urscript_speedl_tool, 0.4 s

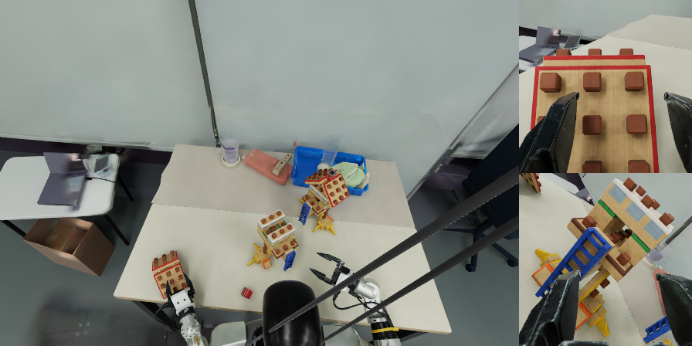R 211 823 335, -84 9 53, 37 -62 69, 50. L -263 941 315, -47 1 88, 88 0 47, 53. Camera 1016, 2 75 66, 100 -3 0

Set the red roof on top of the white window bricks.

speedl(in_tool([0.000, 0.000, 0.000, 0.00, 0.00, 0.00]), a=5) # right
rq_move(99) # right
speedl(in_tool([-0.004, -0.001, 0.025, -0.01, 0.01, 0.00]), a=5) # left
rq_move(87) # left
